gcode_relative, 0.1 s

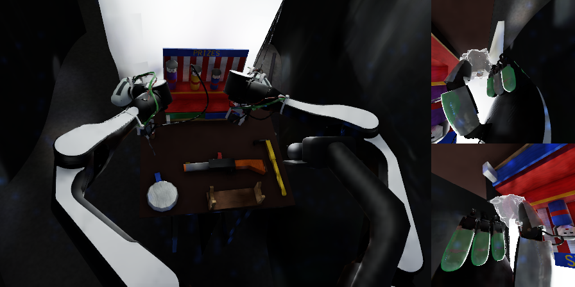R 572 -107 110, 79 35 -50, -28 94 21, 19, tips 46 94 67, 47 50 71, 21 76 6, 35 73 -11, 48 72 -25. L 607 185 60, 60 -51 -61, 46 85 -26, 25, tips 32 -95 72, 31 -44 75, 20 -73 13, 36 -71 1, 49 -73 -16. Camera -34 159 800, 52 -20 -83, -16 -98 13

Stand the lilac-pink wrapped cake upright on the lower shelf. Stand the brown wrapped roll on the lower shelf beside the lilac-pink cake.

T1 G91 G1 X1.5 Y-0.6 Z-1.9 A0.0 B0.0 C0.0 S0.0
T2 G91 G1 X0.0 Y0.0 Z0.0 A0.0 B0.0 C0.0 S0.0
